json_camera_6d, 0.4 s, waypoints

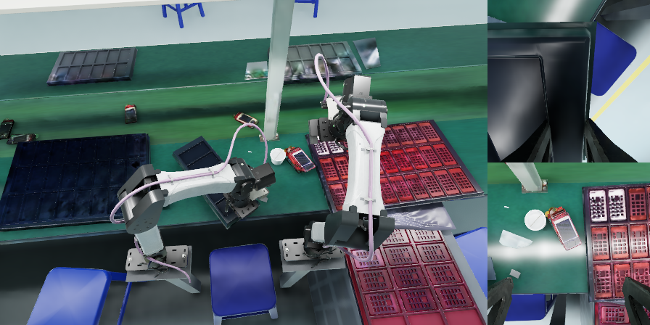R 252 -85 781, -4 8 100, 100 -7 4, 90. L -11 160 865, 0 53 85, 61 68 -42, 26. Camera 938, -1 -53 -85
{"right": {"position": [0.252, -0.085, 0.781], "rotation": [-0.076, -0.994, 0.075, 0.996, -0.073, 0.044], "gripper": 0.090}, "left": {"position": [-0.011, 0.160, 0.865], "rotation": [0.794, -0.514, 0.324, 0.607, 0.676, -0.418], "gripper": 0.026}}

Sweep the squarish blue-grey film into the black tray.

{"right": {"position": [0.252, -0.085, 0.781], "rotation": [-0.076, -0.994, 0.075, 0.996, -0.073, 0.044], "gripper": 0.090}, "left": {"position": [-0.002, 0.212, 0.834], "rotation": [0.898, -0.377, 0.226, 0.440, 0.759, -0.480], "gripper": 0.000}}
